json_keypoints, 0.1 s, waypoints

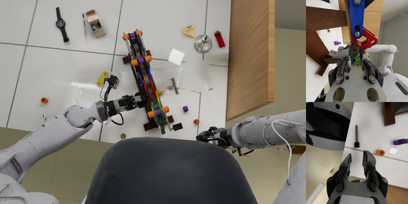R 249 -182 51, -14 55 -82, 97 25 0, 33. L 378 70 159, 42 -91 1, -1 0 100, 11. Camera 177 14 1030, 21 2 -98, 11 -99 0
{"right": {"points": [265.6, -248.2, 149.8, 223.1, -189.1, 50.8, 274.3, -175.7, 51.0]}, "left": {"points": [327.5, 179.0, 158.7, 378.1, 70.3, 174.8, 378.4, 70.2, 143.9]}}

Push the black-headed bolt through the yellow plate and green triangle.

{"right": {"points": [265.5, -247.8, 149.7, 222.9, -188.6, 50.7, 275.1, -175.3, 50.8]}, "left": {"points": [327.2, 178.8, 157.8, 377.7, 70.1, 171.5, 377.9, 69.9, 146.2]}}
